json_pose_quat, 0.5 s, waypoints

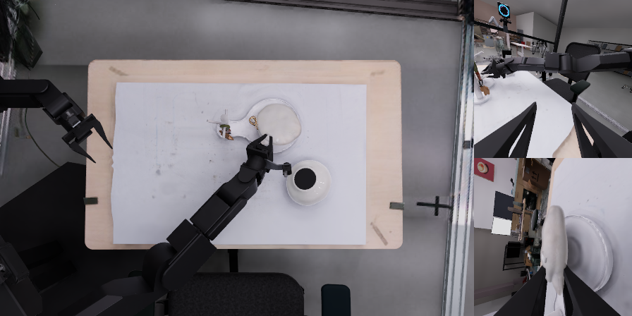R 785 -86 67, 80 43 -43, -19 -49 -85, 19. L 372 133 206, 14 -99 -4, -97 -14 19, 54. Camera 623 -142 1515, 3 4 -100, 82 -57 0
{"right": {"position": [0.785, -0.086, 0.067], "rotation": [0.406, -0.789, 0.303, -0.348], "gripper": 0.019}, "left": {"position": [0.372, 0.133, 0.206], "rotation": [0.502, 0.585, -0.421, 0.478], "gripper": 0.054}}

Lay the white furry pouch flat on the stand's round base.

{"right": {"position": [0.785, -0.082, 0.072], "rotation": [0.404, -0.791, 0.303, -0.346], "gripper": 0.045}, "left": {"position": [0.373, 0.133, 0.206], "gripper": 0.055}}
